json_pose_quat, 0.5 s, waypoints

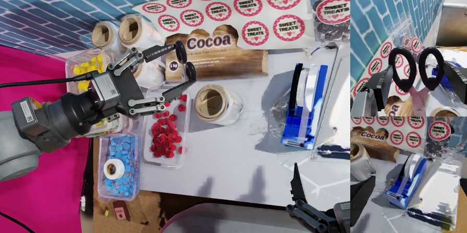R 275 -204 243, 75 23 -61, 28 -96 -3, 100. L 411 9 284, 47 -75 -47, -88 -45 -15, 60. Camera 292 -192 701, 8 45 -89, 3 -89 -45
{"right": {"position": [0.275, -0.204, 0.243], "rotation": [0.073, -0.890, -0.119, -0.433], "gripper": 0.100}, "left": {"position": [0.411, 0.009, 0.284], "rotation": [0.211, 0.709, -0.480, 0.471], "gripper": 0.060}}

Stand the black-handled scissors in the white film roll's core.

{"right": {"position": [0.275, -0.205, 0.243], "rotation": [0.073, -0.891, -0.120, -0.432]}, "left": {"position": [0.381, 0.008, 0.291], "rotation": [0.265, 0.680, -0.349, 0.588], "gripper": 0.020}}
